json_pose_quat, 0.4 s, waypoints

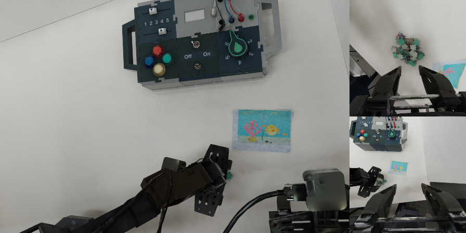R 212 -258 247, 50 7 -86, 13 -99 -1, 68. L 194 -72 47, -12 -4 -99, 97 -23 -11, 49. Camera 292 -200 859, 7 29 -95, 2 -96 -29
{"right": {"position": [0.212, -0.258, 0.247], "rotation": [0.021, -0.963, -0.060, -0.262], "gripper": 0.068}, "left": {"position": [0.194, -0.072, 0.047], "rotation": [0.024, -0.780, -0.622, 0.060], "gripper": 0.049}}

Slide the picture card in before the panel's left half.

{"right": {"position": [0.212, -0.258, 0.246]}, "left": {"position": [0.197, -0.074, 0.050], "rotation": [0.019, -0.778, -0.625, 0.062]}}
